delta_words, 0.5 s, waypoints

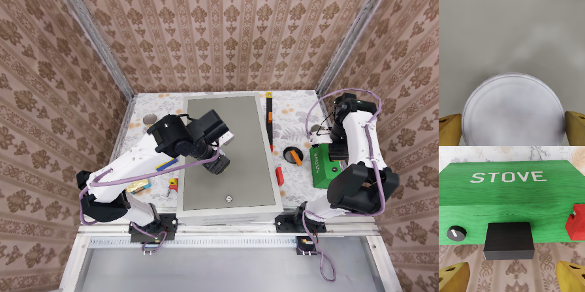R 437 659 360, 30 95 -3, 14 -1 99, 66. L -34 559 283, 28 92 27, 68 1 -73, 76. Camera 845, -3 87 50, 100 3 0

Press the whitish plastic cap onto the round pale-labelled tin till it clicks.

R right 0 close 1 L left 182 down 19 away 106 tipnear 1 ccw 25 tipleft 2 close 10
